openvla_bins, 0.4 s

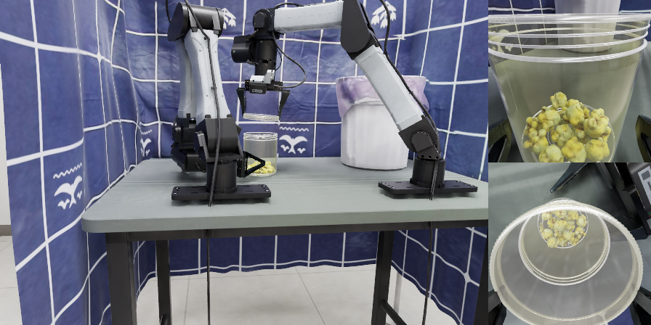R 49 -136 922, -7 99 14, -99 -9 9, 97. L 18 -6 910, 88 -2 48, 48 15 -86, 98. Camera 204, 1 -98 -19

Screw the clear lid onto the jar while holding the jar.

128 129 128 129 127 128 207 128 128 129 129 129 128 255
